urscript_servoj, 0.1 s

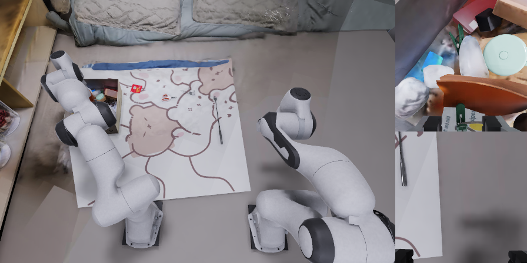R joints 1 -39 0 -159 -1 119 45, 322 -302 310, -2 -2 -100, 3 -100 2, 78. L joints 34 56 -1 -62 0 117 123, 645 732 142, -1 -1 -100, -70 -72 1, 32. Camera -174 48 1219, 47 0 -88, 3 -100 1
servoj([0.0103, -0.6879, 0.0074, -2.7815, -0.0169, 2.0759, 0.7839]) # right
rq_move(0) # right
servoj([0.5875, 0.9699, -0.0099, -1.0745, 0.0079, 2.0378, 2.1400]) # left
rq_move(150) # left

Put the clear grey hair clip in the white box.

servoj([0.5637, 0.8785, -0.0197, -1.1587, 0.0150, 2.0306, 2.1278]) # left
rq_move(140) # left
